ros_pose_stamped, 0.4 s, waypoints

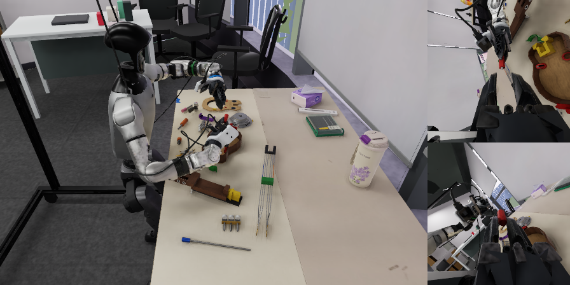R 310 -16 172, 33 90 29, 74 -6 -67, 14. L 303 50 201, 20 -87 -44, -27 38 -88, 25. Camera 257 -963 768, 1 81 -59, 100 -2 0
right_pose: {position: {x: 0.3101, y: -0.0156, z: 0.1724}, orientation: {x: -0.583, y: -0.130, z: -0.435, w: 0.674}}
right_gripper: {position: 0.0143}
left_pose: {position: {x: 0.3033, y: 0.0505, z: 0.2012}, orientation: {x: -0.171, y: 0.831, z: -0.529, w: 0.013}}
left_gripper: {position: 0.0255}

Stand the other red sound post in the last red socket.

right_pose: {position: {x: 0.2974, y: -0.0159, z: 0.1617}, orientation: {x: -0.591, y: -0.194, z: -0.422, w: 0.660}}
right_gripper: {position: 0.0000}
left_pose: {position: {x: 0.2999, y: 0.0511, z: 0.1967}, orientation: {x: -0.212, y: 0.815, z: -0.537, w: -0.038}}
left_gripper: {position: 0.0259}
